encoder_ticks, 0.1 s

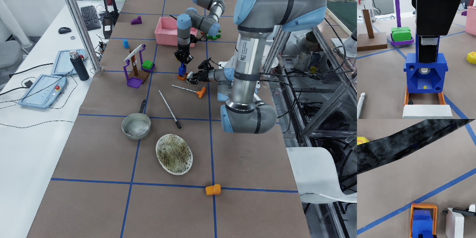R joints 24 -37 87 -99 106 193, 378 32 104, -1 0 -100, -86 50 1, 13. L joints -1 -114 -83 -159 -44 -40, 326 65 28, 72 -44 -53, -52 -85 0, 54. Camera 366 1136 1015, 2 -59 -81, -100 -4 0
2318,1622,3042,922,3259,4240,13,2036,748,1105,236,1553,1594,54

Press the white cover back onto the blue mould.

2318,1622,3042,922,3259,4240,0,2031,756,1063,270,1547,1595,13
